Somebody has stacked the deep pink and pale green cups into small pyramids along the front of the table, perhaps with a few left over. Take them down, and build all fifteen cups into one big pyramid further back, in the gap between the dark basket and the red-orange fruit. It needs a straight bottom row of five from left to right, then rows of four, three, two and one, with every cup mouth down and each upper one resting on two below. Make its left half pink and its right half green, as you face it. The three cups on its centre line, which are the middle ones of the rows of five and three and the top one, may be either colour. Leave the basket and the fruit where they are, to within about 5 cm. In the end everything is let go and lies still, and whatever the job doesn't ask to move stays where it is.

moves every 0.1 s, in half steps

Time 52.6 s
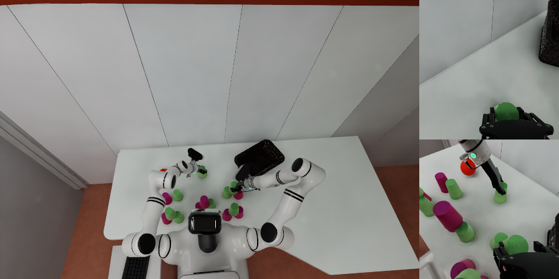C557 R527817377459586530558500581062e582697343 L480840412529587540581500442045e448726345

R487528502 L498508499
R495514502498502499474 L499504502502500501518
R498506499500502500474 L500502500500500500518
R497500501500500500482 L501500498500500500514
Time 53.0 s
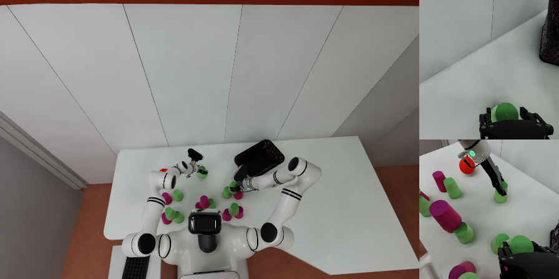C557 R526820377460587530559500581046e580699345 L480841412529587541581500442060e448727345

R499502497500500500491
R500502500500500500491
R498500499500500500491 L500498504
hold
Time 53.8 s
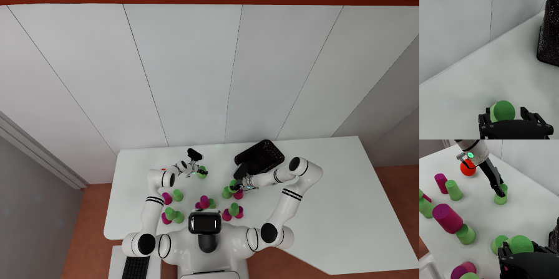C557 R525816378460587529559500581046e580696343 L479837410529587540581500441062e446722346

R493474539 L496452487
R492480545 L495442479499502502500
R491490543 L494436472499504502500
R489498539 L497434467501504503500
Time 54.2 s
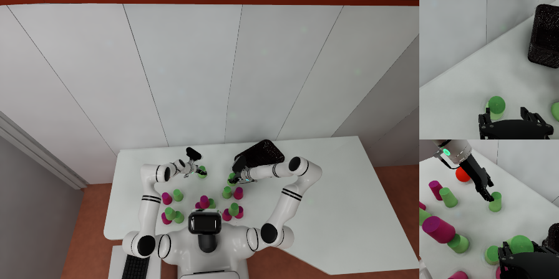C557 R523812387460586530559499581046e579696344 L478827404529588538579500439062e444709345

R491502525 L497454476
R491506525 L500454475500504500500
R490510533 L495452461499506502500
R486514540 L499446454499506502500
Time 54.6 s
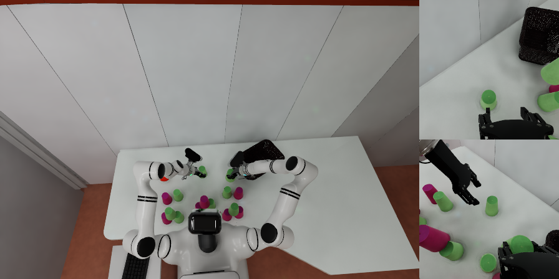C557 R521813394460586530559499581046e577699346 L478818396529589536577500437062e441698343

R486520536 L501450455499506502500
R485524533 L502454454499508502500
R487524534 L500456453499508502500
R486528531 L500460448499508502500
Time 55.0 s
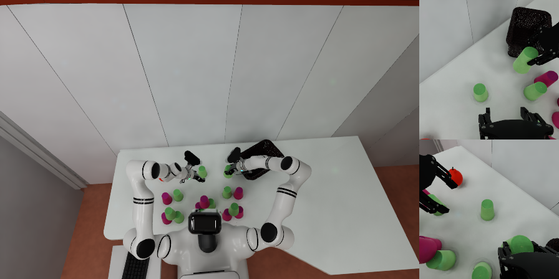C557 R519817402460586530559499581046e574705349 L477809385530590533574500433062e439687338

R486530531 L503462447499510502500
R484532526 L505468444499510502500
R484534526 L503470443499510502500
R486536522 L505476439499512502500
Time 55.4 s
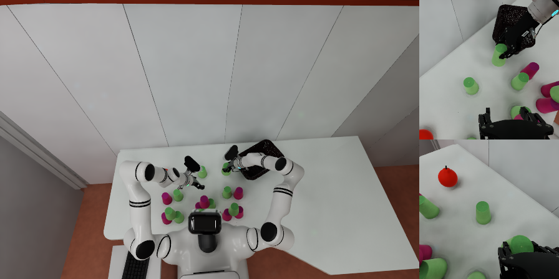C557 R516823408460586530559499581046e571714352 L478803373530591529569500427062e436680333

R486538522 L506478442499512502500
R486540518 L506488437499512502500
R487538516 L506494442499512502500
R492526507 L503498463500508500500
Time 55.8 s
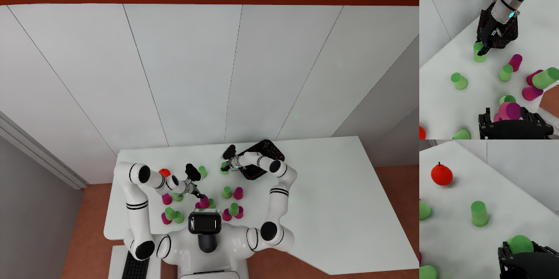C557 R514829412460586530559499581046e568722353 L479802361531591525563500422062e434676330

R494522503 L504506475500508500500
R495520504 L505512473499508502500
R495520504 L505516469499508502500
R495518504 L504514475499506502500
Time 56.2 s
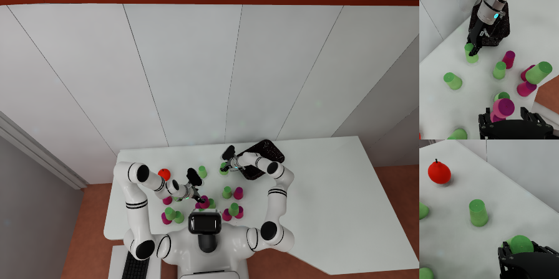C557 R513834414460587530559499581046e566726354 L480803355532592524558500419062e433678332

R496512503 L500510487
R498510499 L503510495
R498508499 L502512496
R499508502 L503514495500502500500
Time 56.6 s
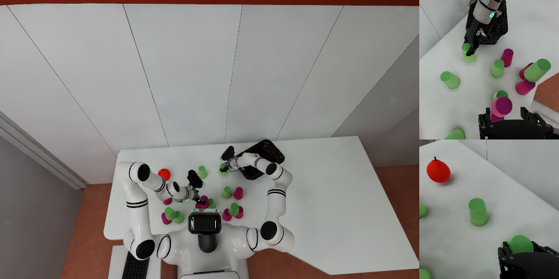C557 R512835414460587530559500581046e565728353 L480805354532592523558500418062e433679333

R499508502 L501514494
R500510500 L501516494497502501500
R500510500 L503516495
R500506500 L501510498
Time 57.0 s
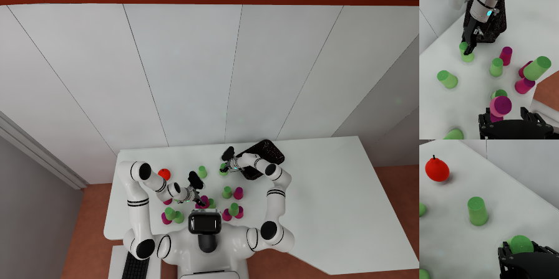C557 R512837414460587530559500581046e564730353 L481808353532592522556500417062e433682335

L499504497
hold
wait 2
R500508500 L508524506
R503514499 L517546511
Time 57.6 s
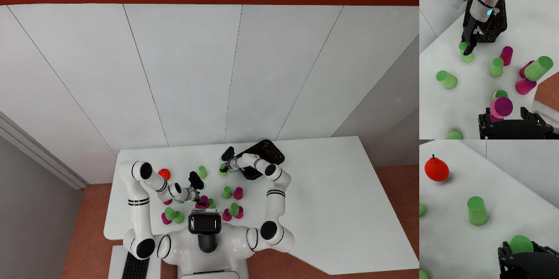C557 R512838414460586530559500581046e564731353 L482811354532592522557500418062e434685337

R501516498 L516554508
R501514498 L515550506
R498510499 L512536504
R501506498 L508524502
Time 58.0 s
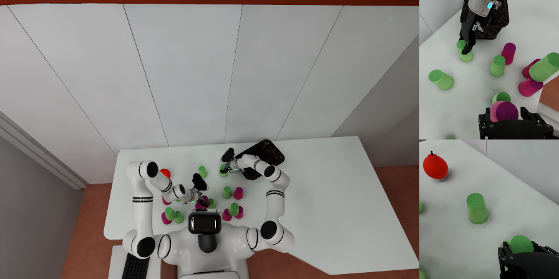C557 R513841414460587530559500581046e564734353 L485819356532592522557500418062e436694342

R500502500500500500517 L504512502500502500475
R500500500500500500517 L502504501500502500475
R500500500500500500514 L501502498500500500483
L501502498500500500492
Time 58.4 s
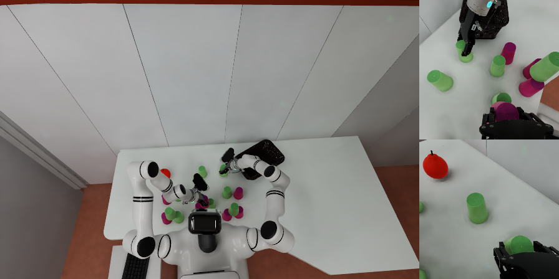C557 R513841414460587530559500581061e564734353 L485820356532592522556500417045e436695342

L501500498500500500492
L501500498500500500492
hold
R503492499 L495484504
R504484497 L492468511500498500490
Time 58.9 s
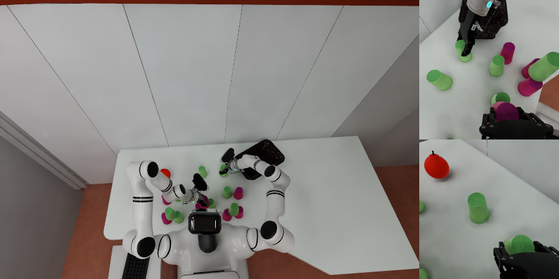C557 R513840413459587529559500581061e564732353 L485818356532592521556499417045e436693341

R508472497 L481464535502494501490
R509464496 L475468548502494501490
R512454490 L470480561503494499490
R515448485 L468488565501492498490
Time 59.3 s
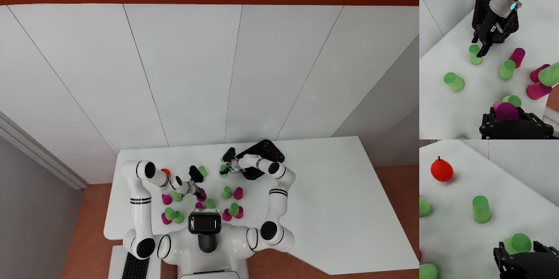C557 R514833410459587529559501581061e568724353 L480814365532592523559500420045e435688339

R518446478 L464498565500490500490
R521448473 L467502564500492500490
R521454468 L470510561500492500490
R520458465 L468514560500490500490
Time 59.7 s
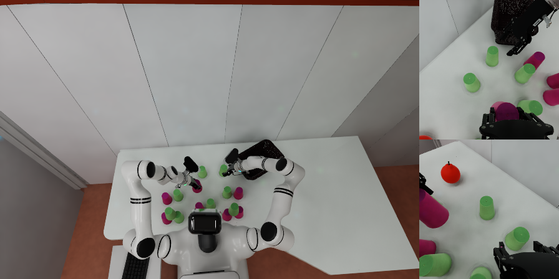C557 R517826403459587529559501581061e572713352 L474814377530592525564500423045e435689339

R519466460 L471518559500490500490
R518470457 L470522561500490500490
R517476455 L474526559500490500490
R515482454 L475528557499490502490
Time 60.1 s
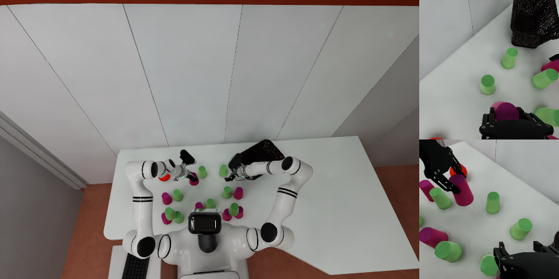C557 R520820393460587529559501581061e576704348 L468818390529592528569500428045e435695342

R513490450 L477532556499488502490
R513496450 L478534554500488500490
R511506449 L482540552498488499490
R508510455 L484540548498488499490
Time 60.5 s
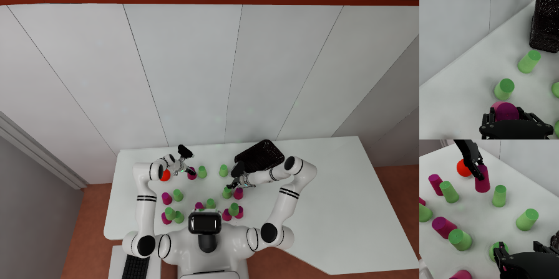C557 R523821381460587529559500581061e577701347 L464825403526592530576500435045e439706345

R502508470 L491528527
R502512479 L493528517499494502490
R500518478 L493530521499494502490
R501522473 L496530521500496500490
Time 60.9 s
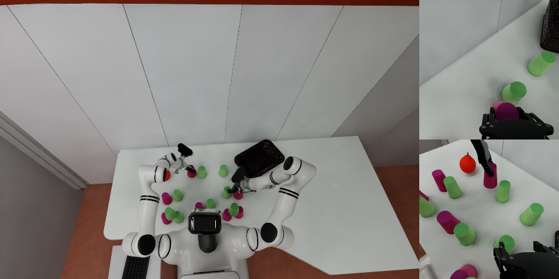C557 R523823376460586530559500581061e577702347 L463830408524592531579500438045e441714346

R499518479 L495524513500496500490
R501510489 L496514507
R499510493 L497512505500498500490
R498512495 L495514504
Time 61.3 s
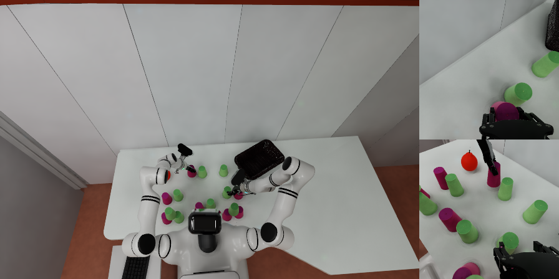C557 R523825374460586530559500581061e576704348 L463833410524592531580500440045e441718347

R500514496 L496516503500498500490
R501514498 L496514503
R498512499 L498514504499498502490
R497512496 L498514504
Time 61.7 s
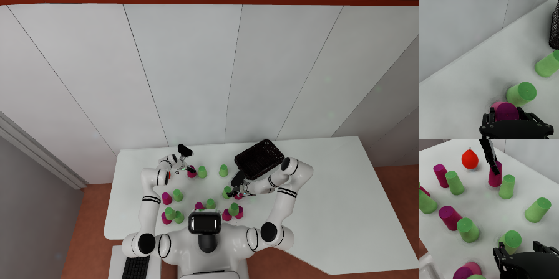C557 R522828373459587530559500581061e576706349 L462836410523592531581500441045e441722346

R501508498 L499510502
R503506499 L497506501
hold
hold
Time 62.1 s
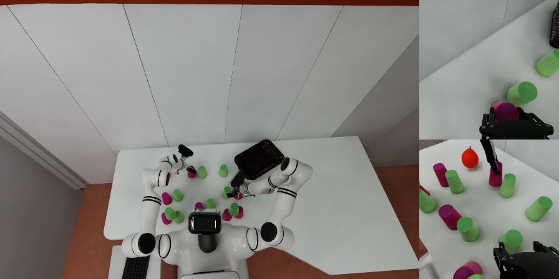C557 R522829373460587529559500581061e575707349 L463837410523592531580500441045e442724346

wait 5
R489522508 L498506499
R480546517 L498514499
R473552513 L500516500
R475548509 L501514498
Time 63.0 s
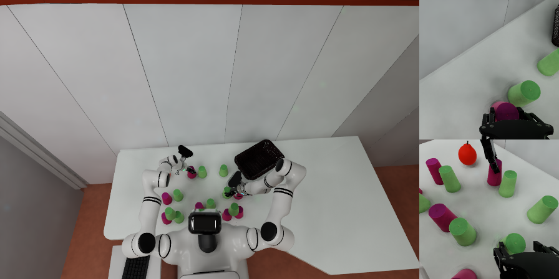C557 R519837377460586530559499581061e572715352 L462840411523592531581500441045e441726346

R480536503 L501510498
R486524502 L501508498
R492512498497500501475 L500504500500498500518
R496504500497500501475 L500502500500498500518
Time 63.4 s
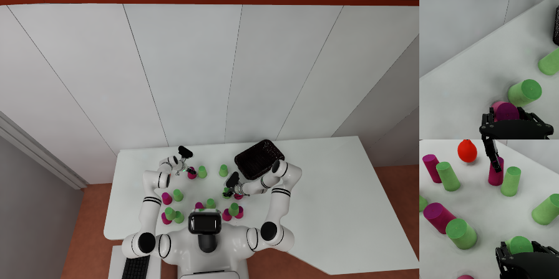C557 R517841378460587529558500581050e570719353 L462841410523592531581500441053e441727346

R499500497499500502483 L500500500502500501514
R501500498500500500491
R501500498500502500491 L504496502
R498500499500502500491 L502496505
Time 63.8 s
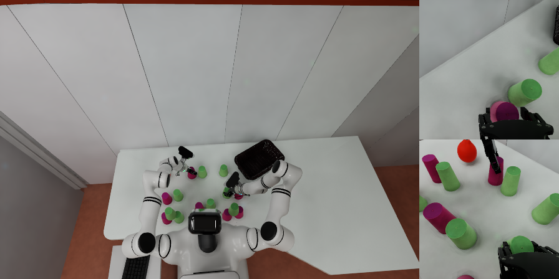C557 R517841378460586530559500581046e570719353 L462841410523592532581500441062e441727346

hold
R496488500 L497492496
R495476502 L496484495
R488466514500498500490 L495472497
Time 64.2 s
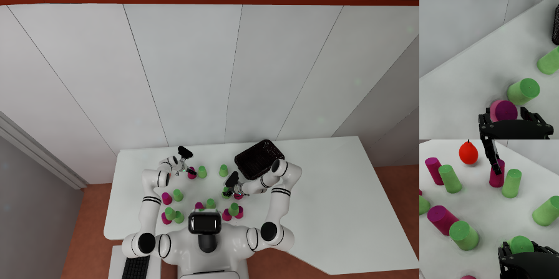C557 R516838377459587529558500581046e569717353 L462839409523592531581500441062e441723346

R483462520 L494466495
R476462528 L486460484
R473468531502498501490 L480452478
R472474535 L470452471504498497500
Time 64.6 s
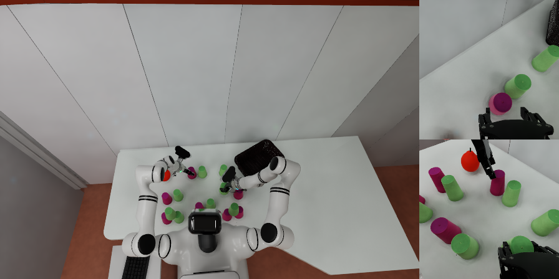C557 R511832382459587528557501582046e566711353 L458831405523592531581500441062e437712346

R474476536 L464452465
R473480538 L457458457
R470484536500498500490 L457462457
R472488537 L456468454504498497500
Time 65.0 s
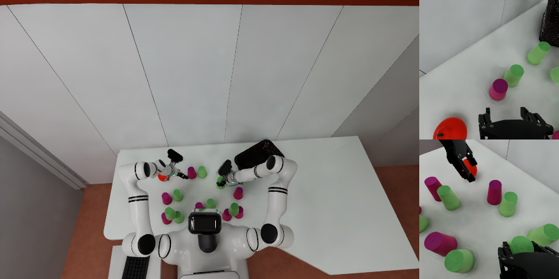C557 R506829389459587528557500582046e562709353 L451824395524591533581500441062e424701343

R473490538 L453474453
R475494539 L447480450504498497500
R475498539 L450482449
R475502539 L446488447503498499500
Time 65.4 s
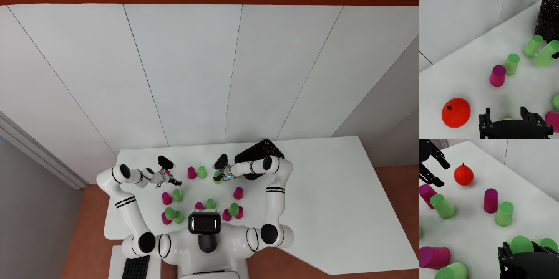C557 R502828397459587528556500583046e559712354 L442820384525590534581500441062e408697336

R477506540 L450490449504498497500
R481510537 L449498446504498497500
R481514535500502500490 L446502447504498497500
R481518535 L447508445504498497500
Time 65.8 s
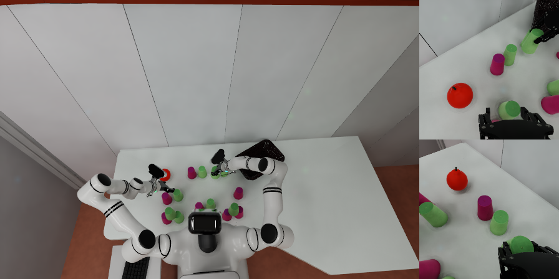C557 R498829406459587529557500582046e556717355 L432819374527589537580500441062e393698326

R483520532500502500490 L448512448504498497500
R489516517 L466510466
R490516511e498530499 L473516474503498499500
R493516514499502502490e498534499 L480518478
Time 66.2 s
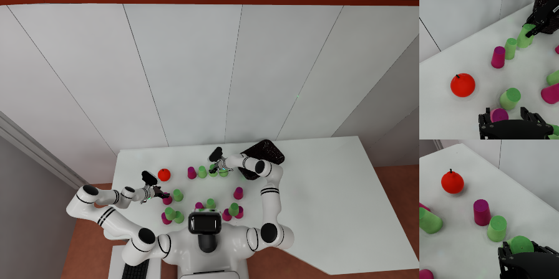C557 R496832410459587529558500582046e553723355 L426822367529588539581500441062e384702317

R502520514 L475522471
R495516509 L481516481503498499500
R493510505 L488510489
R496510503 L491514491
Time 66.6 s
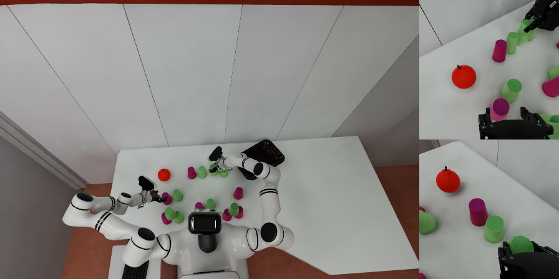C557 R496835412459587529558500581046e552728355 L423825363529587540581500442062e379706311

R497508501 L496512498
R499508502 L499516497
R496508503 L501514498
R496508503 L499514497501502498500
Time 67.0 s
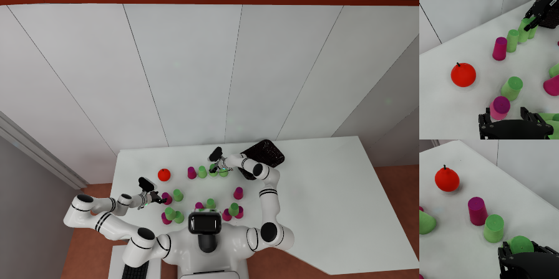C557 R496836413459587529558500581046e552729355 L423827363529587540581500442062e379709311

R496508503 L498514499
R497506501 L499512497
L504506497
hold
